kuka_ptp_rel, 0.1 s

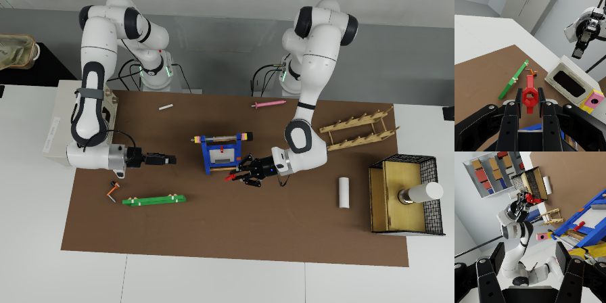R joints -6 14 1 -95 74 89 2, 615 -159 390, -3 97 -24, -35 -23 -91, 71. L joints -10 12 -6 -104 -81 121 75, 650 58 321, 21 -93 -30, -77 -35 53, 24. Camera 875 42 1449, -27 -1 -96, -4 100 0

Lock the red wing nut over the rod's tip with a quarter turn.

R: PTP_REL {A1 0.28, A2 1.16, A3 0.70, A4 0.60, A5 2.42, A6 0.74, A7 0.33}
R: GRIP(71.7)
L: PTP_REL {A1 0.35, A2 1.05, A3 -0.47, A4 1.31, A5 -2.09, A6 -1.49, A7 1.67}
L: GRIP(0.1)
